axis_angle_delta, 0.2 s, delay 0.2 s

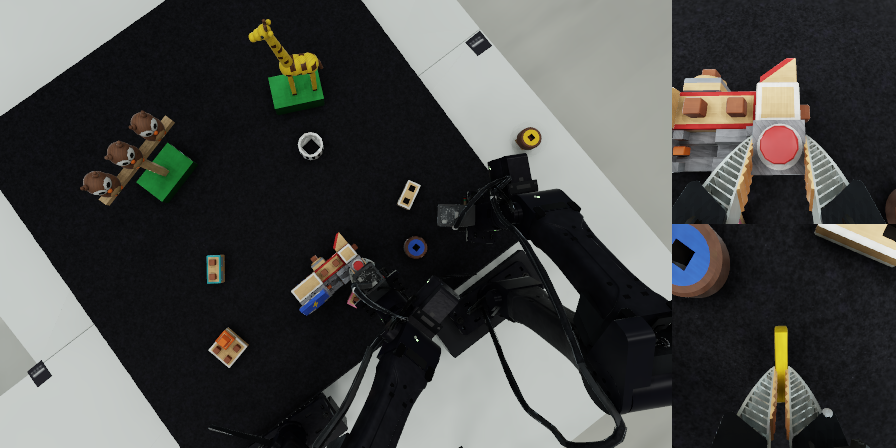R 181 -302 44, 13 24 -96, 79 -61 -4, 7. L 219 -62 95, 70 5 -71, 9 -100 2, 31. Camera 294 -49 833, 5 -3 -100, -57 -82 0

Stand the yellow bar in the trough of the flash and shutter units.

right position: 0.0 0.1 0.0; rotation: -0.23 -0.58 0.78 0.1; gripper: 0.0
left position: 0.0 0.1 -0.4; rotation: 0.99 0.15 0.05 0.5; gripper: 1.0
